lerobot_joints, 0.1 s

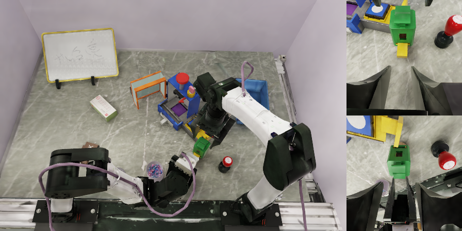R joints 29 93 75 -71 2 63, 226 -150 125, 3 -2 -100, -56 -83 0, 61. L joints -85 108 41 40 -47 -19, 153 -95 53, 79 -53 -31, -56 -83 -1, 38. Camera -175 -14 938, 52 -3 -86, 1 -100 4
{"right_j1.pos": 28.7, "right_j2.pos": 93.4, "right_j3.pos": 74.8, "right_j4.pos": -71.1, "right_j5.pos": 1.9, "right_j6.pos": 63.3, "right_grip.pos": 67, "left_j1.pos": -85.2, "left_j2.pos": 108.5, "left_j3.pos": 40.8, "left_j4.pos": 40.4, "left_j5.pos": -47.4, "left_j6.pos": -19.3, "left_grip.pos": 42}

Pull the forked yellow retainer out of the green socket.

{"right_j1.pos": 28.6, "right_j2.pos": 93.9, "right_j3.pos": 73.8, "right_j4.pos": -69.8, "right_j5.pos": 1.9, "right_j6.pos": 63.2, "right_grip.pos": 68, "left_j1.pos": -85.2, "left_j2.pos": 108.5, "left_j3.pos": 40.8, "left_j4.pos": 40.4, "left_j5.pos": -47.3, "left_j6.pos": -19.3, "left_grip.pos": 42}
